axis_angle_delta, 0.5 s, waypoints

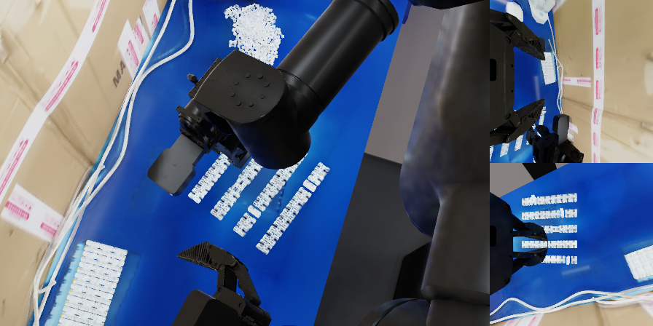R 257 -36 28, -1 -4 -100, 95 -32 0, 19. L 264 211 200, 80 -16 -58, -16 -99 4, 95. Camera 131 246 987, 9 -27 -96, -95 -32 0

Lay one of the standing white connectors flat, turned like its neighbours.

right position: -0.2 -0.3 -0.6; rotation: -0.32 0.94 0.15 0.2; gripper: 3.1
